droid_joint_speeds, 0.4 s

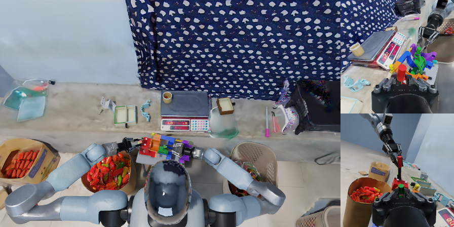R joints -34 37 -26 107 26 12 -25, 396 40 136, 24 95 -20, 93 -16 33, 16. L joints 23 3 31 -121 -46 -1 22, 411 189 170, 49 -68 -55, -87 -38 -30, 23. Camera -88 -12 1334, 52 2 -85, 4 -100 0

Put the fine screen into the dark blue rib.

[-0.05, -0.02, -0.01, 0.04, -0.17, 0.07, 0.12, 1.00, -0.13, -0.18, -0.15, 0.10, -0.16, 0.48, 0.29, 0.78]
